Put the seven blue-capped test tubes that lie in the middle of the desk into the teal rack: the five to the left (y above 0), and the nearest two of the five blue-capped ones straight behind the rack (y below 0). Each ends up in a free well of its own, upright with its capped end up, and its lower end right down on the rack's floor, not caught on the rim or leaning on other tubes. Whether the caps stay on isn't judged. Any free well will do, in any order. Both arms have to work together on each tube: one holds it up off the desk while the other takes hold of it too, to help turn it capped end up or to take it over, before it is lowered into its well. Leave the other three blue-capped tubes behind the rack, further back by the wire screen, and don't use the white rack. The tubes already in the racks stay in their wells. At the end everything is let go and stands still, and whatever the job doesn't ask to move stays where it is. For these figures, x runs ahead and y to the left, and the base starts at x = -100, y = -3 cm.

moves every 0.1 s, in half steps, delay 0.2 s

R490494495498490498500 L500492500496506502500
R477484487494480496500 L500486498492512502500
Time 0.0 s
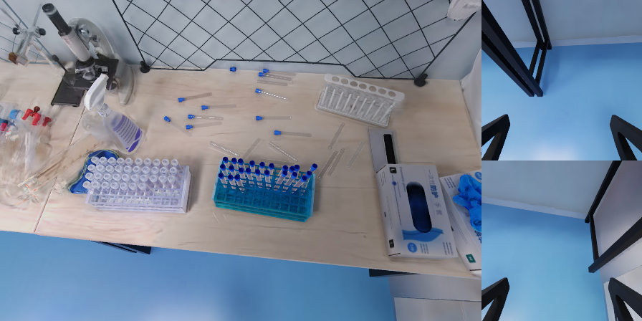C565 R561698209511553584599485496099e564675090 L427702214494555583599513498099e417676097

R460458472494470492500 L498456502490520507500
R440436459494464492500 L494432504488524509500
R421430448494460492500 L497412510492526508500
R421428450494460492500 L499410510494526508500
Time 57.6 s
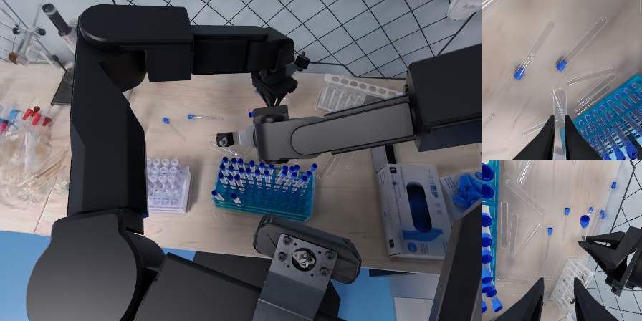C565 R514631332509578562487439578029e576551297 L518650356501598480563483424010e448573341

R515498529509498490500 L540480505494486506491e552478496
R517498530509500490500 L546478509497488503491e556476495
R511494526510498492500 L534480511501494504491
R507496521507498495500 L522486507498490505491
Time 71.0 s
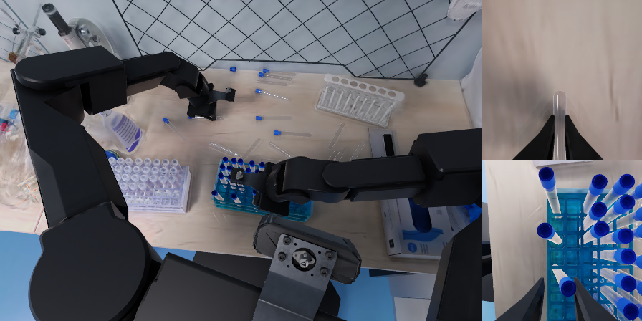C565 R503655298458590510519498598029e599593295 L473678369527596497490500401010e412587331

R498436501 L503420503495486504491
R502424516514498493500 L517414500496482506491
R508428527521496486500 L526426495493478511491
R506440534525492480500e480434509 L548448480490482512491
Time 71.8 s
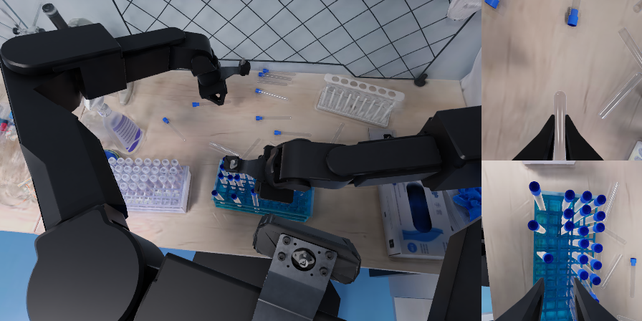C565 R505639303471593521513482597029e596578296 L483658367516598493516491402010e416578333

R510482545519498481500 L557490482493490505491
R509482548521498482500 L566484476493494505491
R517486553524496477500 L563480481490482508491
R514484544519498481500e466438500 L555480489495490504491
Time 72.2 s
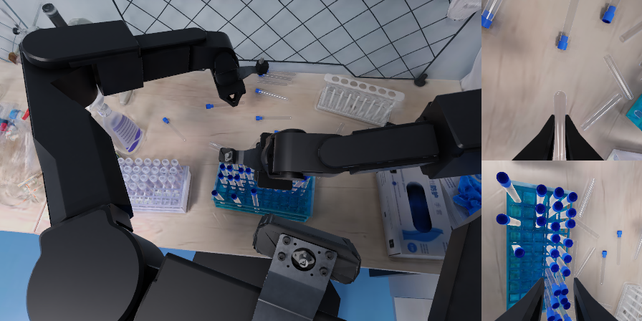C565 R508637311482593533508468594029e592570297 L492657365511599490529487405010e424578336

R511482549520500480500e461434499 L566474489497492503491
R518482555525496474500 L564472490494480506491
R513484547520498480500 L557476492497488503491
R514482546520500480500 L562474490497490503491e561472510
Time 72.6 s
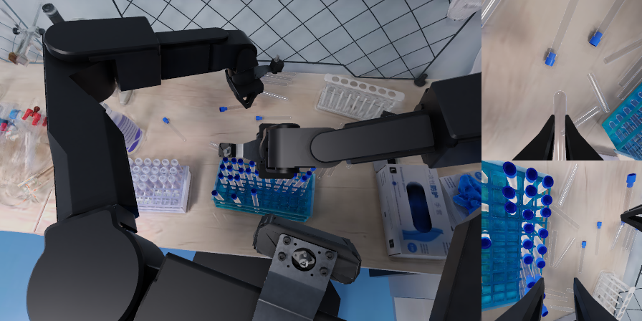C565 R510635319494589545500455589029e586561297 L502655362506599485543484411010e433577339

R517480553525496476500e456444495 L559474494493478509491e569468509
R512482545519498482500e456444495 L547478500499488509491
R515480548522498479500 L555484493496488508491
R521486554525498474500 L551486494491478512491
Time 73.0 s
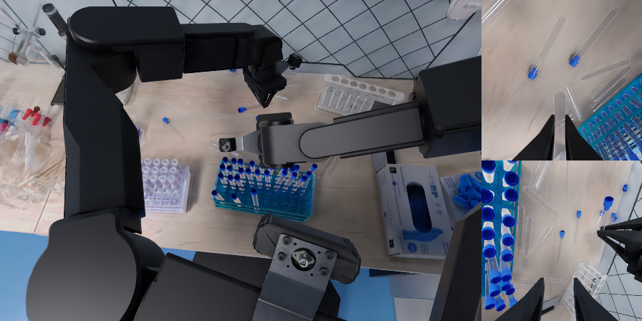C565 R513632327504583556492445583029e580555297 L515650359504598482550483415010e444574341

R516488543519498481500 L551484499496486506491
R512488538513500489500 L552482496497488503491e559476498
R517492536511500490500 L540478500496482506491e549476495
R519494536511500490500 L539478509501486508491
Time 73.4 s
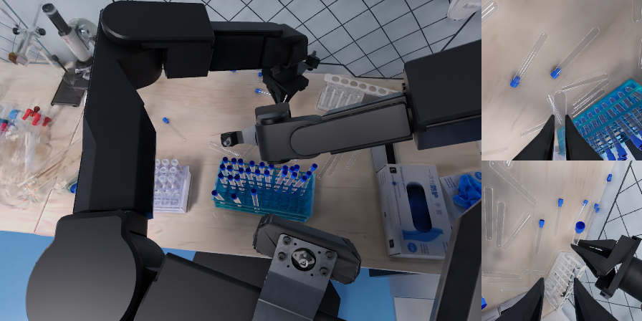C565 R516632333511576564484438576029e575550297 L523649356501597475561480424010e456572341

R512492528510500492500 L536488500499492504491
R508494523507500495500 L525492499497488503491
R507494521505500496500 L522490501495486504491
R509496520e509508501 L522490501495490504491
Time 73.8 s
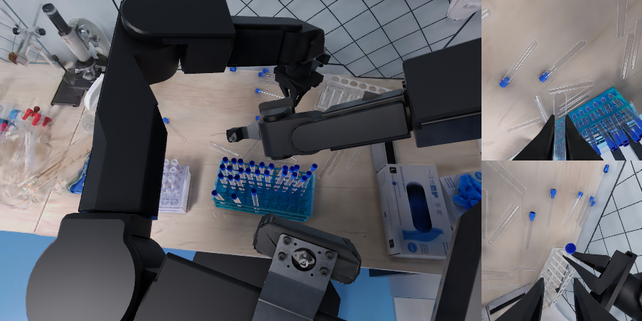C565 R518632338514573567481435574029e574550297 L529647356497597475568484429010e464570341

R509496518e513510502 L523490500497490503491
R507500514 L522490501496490501491
R506498511 L515490501498494501491
R507496512 L515492501498492501491
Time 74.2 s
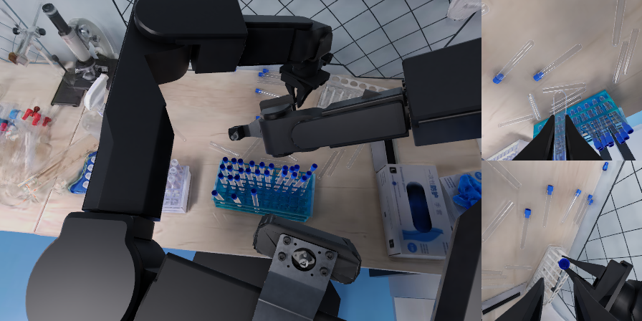C565 R519633340515572568479435573029e575551298 L532646356495596472573484434010e468570340

R507498514 L516492498495488504491
R509498512 L516492498496492501491
R508498510 L511494500
R505498507e511510500 L503494501
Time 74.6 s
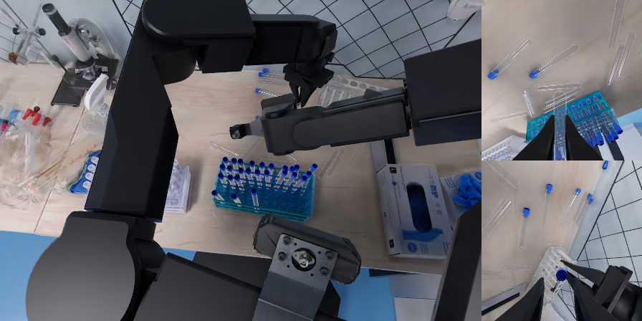C565 R520633341515572568479435573029e576552298 L535646355494595470577485438010e471570340

R505498507e511510500 L503494501
R502498506 L503494501
R503494508 L503494501
R500494506 L501496504
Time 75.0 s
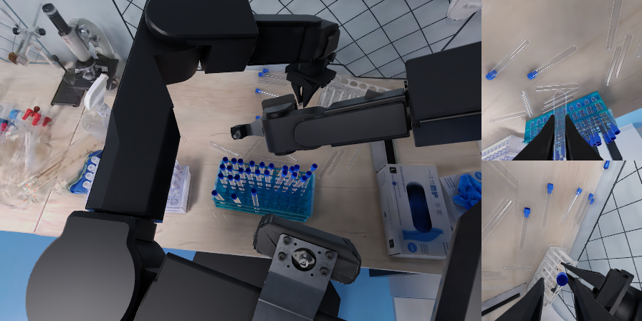C565 R520633341515572568479435573029e576553298 L535646355494595470577485438010e472570340

R502496506 L501496504
hold
hold
hold
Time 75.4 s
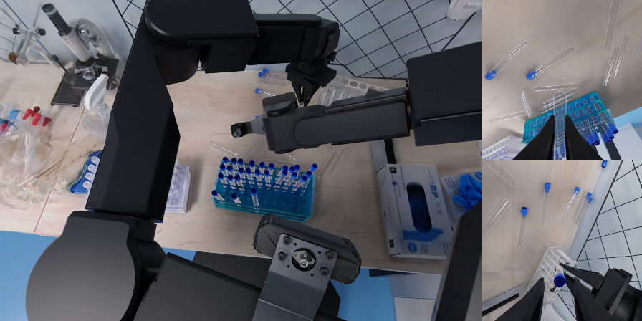C565 R521633341515571568480435573029e577553298 L535645355495595470578484439010e472570340

hold
R504504505
R510508509
R519516517
R524526519
R526528518e521530505
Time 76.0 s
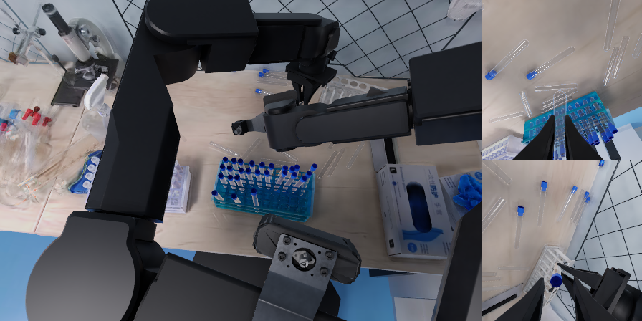C565 R521632344514571569480433572029e578554298 L535645356495595470578484439010e472570340

R524526515e523532505
R516520509
R506508506
R501504502500500500472
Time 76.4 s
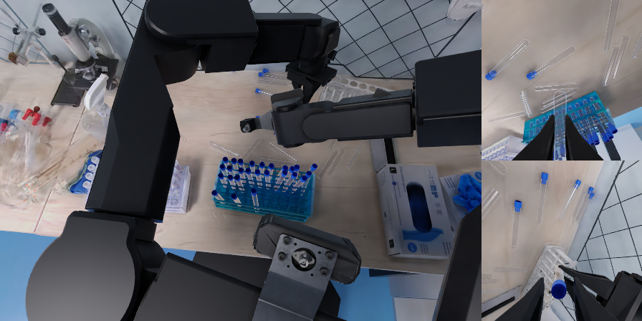C565 R526637347516571568480434573029e581557298 L535645356495595470578484439010e472570340

R500504500500500500472
R499506498500500500484
R499506498498500501490
R499506498498500501490
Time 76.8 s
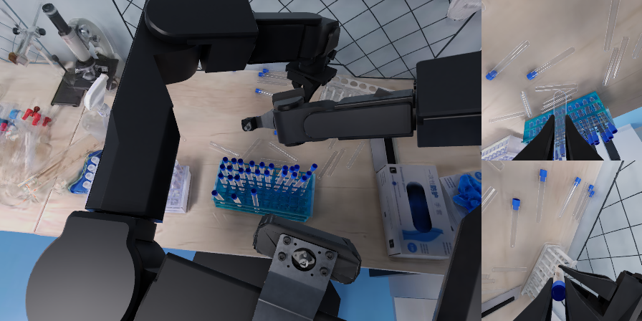C565 R526637347516571569480434572011e581558298 L535645356496595470578484439010e472570340

R499504498498500501490
R499504498 L499504496
R499504498
R499504498
R499504498
L500502500500500500523
L500502500500500500523
L500502500500500500519
hold
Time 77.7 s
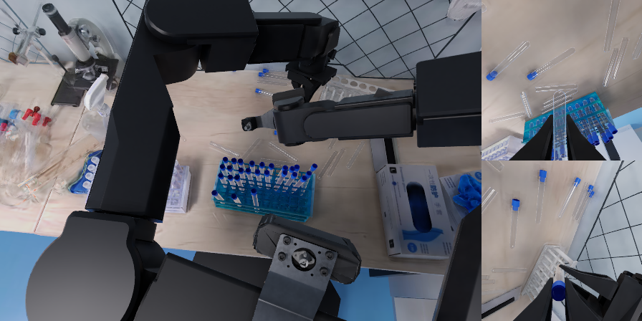C565 R526637347516571568480434573011e582558298 L535645356496595470578484439029e472570340

hold
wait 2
R496492495495502504490 L503494508
R490486491491502510490 L504486516
R479466484487502517490e523492487 L476486521504508499500
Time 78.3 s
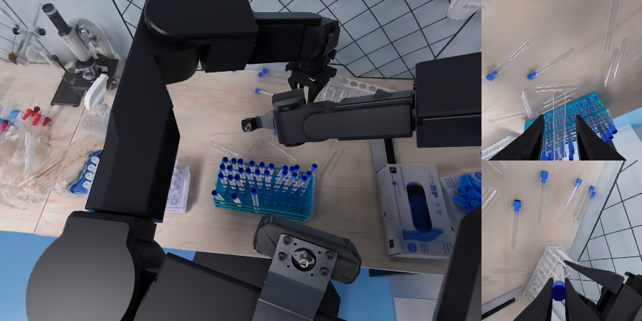C565 R526638346516573567481436575011e582558298 L535645356495595470578484439031e471569340

R477452478484504521490e528486484 L447484525508516497500
R481458488493502515490 L446488522508512499500
R482458485494502513490 L438500510508516497500
R476458475487502517490 L435512496509530497500
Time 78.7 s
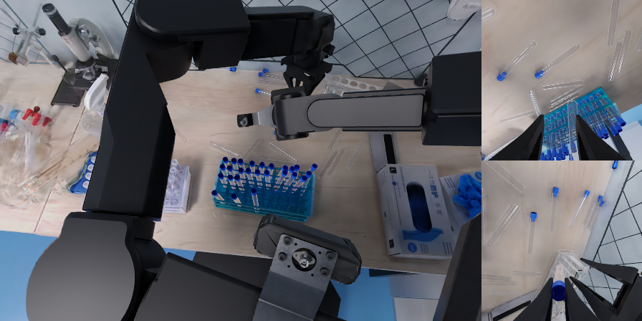C565 R522633343508581558490442581011e586557296 L529642360497596471574483434031e465568340

R479456482493500515490 L435512492506526500500
R484464474492500513490 L432508499508524499535
R480472456485502516490 L431508497510530498535
R482474462490500514490 L438508493506524500522e454478491
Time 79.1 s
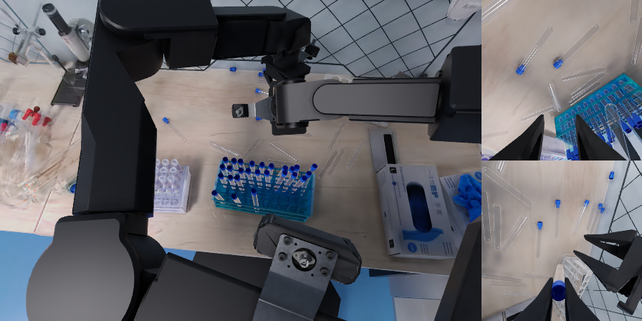C565 R518628338501586550498450586011e588556294 L519643360496597477559484421044e454567340

R488482460493500515490 L433512497508522499500e451478488
R489492447487500517490 L430508494510530498500
R491496450488498513490 L436508493508524499500
R490500448486498516490 L430512495506522498500
